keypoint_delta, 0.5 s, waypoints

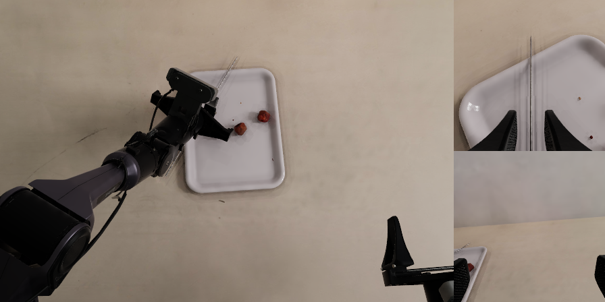R 292 665 94, -9 11 99, 99 10 8, 100. L -39 836 362, 38 62 69, 88 1 -48, 22. Camera 883, 0 96 29, 100 0 0

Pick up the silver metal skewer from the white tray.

L508520516506498498498499503
